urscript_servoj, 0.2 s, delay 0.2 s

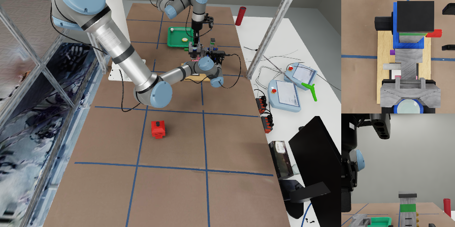R joints 50 -46 68 -145 238 -141, 641 -41 265, -2 100 2, 100 2 0, 47. L joints -40 -153 -88 -67 -116 -62, 519 10 274, 2 1 -100, 2 -100 -1, 64. Camera 410 -1103 1005, -3 57 -82, 100 6 1
servoj([0.8648, -0.8065, 1.1841, -2.5250, 4.1502, -2.4580]) # right
rq_move(118) # right
servoj([-0.7041, -2.6738, -1.5298, -1.1760, -2.0255, -1.0899]) # left
rq_move(70) # left

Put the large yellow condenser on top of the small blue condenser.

rq_move(117) # right
servoj([-0.7201, -2.6933, -1.5530, -1.1301, -2.0353, -1.0769]) # left
rq_move(68) # left
